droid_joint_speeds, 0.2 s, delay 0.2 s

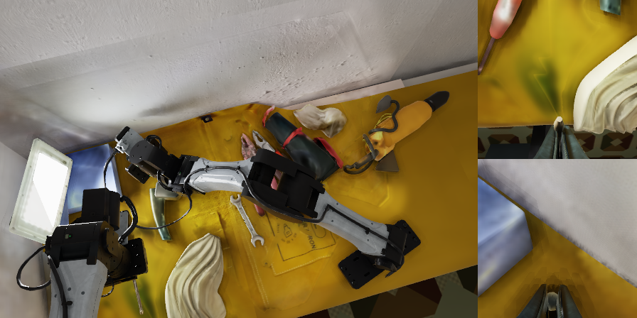R joints 37 149 104 13 11 7, 549 67 13, 78 35 -52, 40 -91 0, 9. L joints -27 100 85 -81 1 -9, 260 175 147, -9 3 -100, -30 -95 0, 5. Camera 106 14 950, 28 -18 -94, -54 -84 0

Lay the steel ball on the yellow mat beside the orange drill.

[-0.11, -0.86, -0.86, -0.22, -0.02, 0.13, 1.00, 0.00, 0.00, 0.00, 0.00, 0.00, 0.00, 1.00]
